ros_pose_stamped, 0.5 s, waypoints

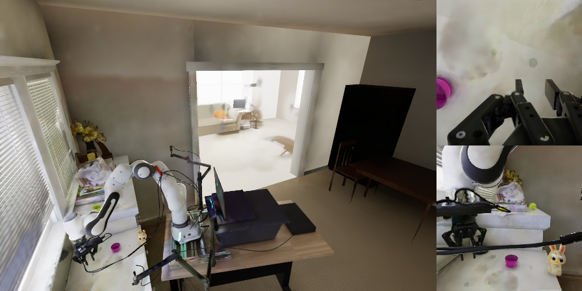R 550 211 -109, -6 0 -100, 71 70 -5, 34. Camera -70 1235 1011, -16 -91 -37, -98 18 0
pose: {position: {x: 0.5496, y: 0.2109, z: -0.1092}, orientation: {x: -0.385, y: -0.922, z: 0.015, w: 0.029}}
gripper: {position: 0.0342}

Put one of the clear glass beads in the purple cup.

pose: {position: {x: 0.5490, y: 0.2290, z: -0.1659}, orientation: {x: -0.368, y: -0.930, z: 0.003, w: 0.005}}
gripper: {position: 0.0347}
